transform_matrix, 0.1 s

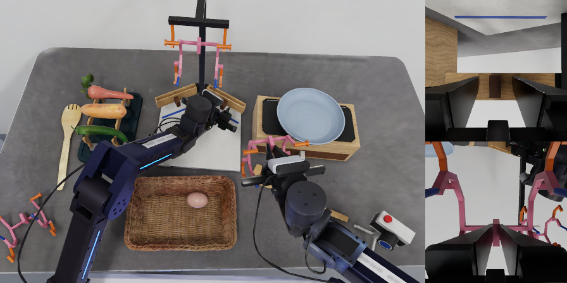R 302 -139 282, 96 19 -22, -19 98 0, 8. L 540 -46 92, 76 -48 -43, 53 85 0, 35. Camera -3 5 860, 48 -3 -88, 2 -100 4
right matrix: -0.217 -0.194 0.957 0.302 -0.044 0.981 0.189 -0.139 -0.975 -0.001 -0.222 0.282; gripper: 0.008
left matrix: -0.368 0.535 0.760 0.540 0.230 0.845 -0.483 -0.046 -0.901 -0.003 -0.434 0.092; gripper: 0.035

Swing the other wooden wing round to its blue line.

right matrix: -0.217 -0.192 0.957 0.302 -0.045 0.981 0.187 -0.139 -0.975 -0.002 -0.222 0.282; gripper: 0.000
left matrix: -0.371 0.533 0.761 0.520 0.232 0.846 -0.480 -0.032 -0.899 -0.001 -0.438 0.102
